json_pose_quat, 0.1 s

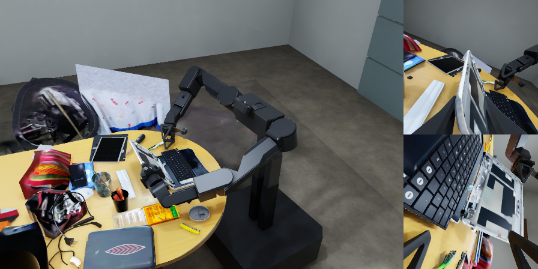R 478 -318 71, 63 70 -34, 22 25 94, 99. L 699 -58 171, -9 -100 0, -93 9 35, 35. Base. Camera 1184 1217 1272, -43 -70 -56, -85 52 0
{"right": {"position": [0.478, -0.318, 0.071], "rotation": [0.207, 0.290, 0.764, 0.538], "gripper": 0.099}, "left": {"position": [0.699, -0.058, 0.171], "rotation": [0.600, 0.561, -0.428, 0.376], "gripper": 0.035}, "base": [0.000, 0.000, 0.000]}

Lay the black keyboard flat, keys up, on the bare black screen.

{"right": {"position": [0.478, -0.321, 0.067], "rotation": [0.213, 0.289, 0.763, 0.538], "gripper": 0.100}, "left": {"position": [0.699, -0.059, 0.171], "gripper": 0.036}}
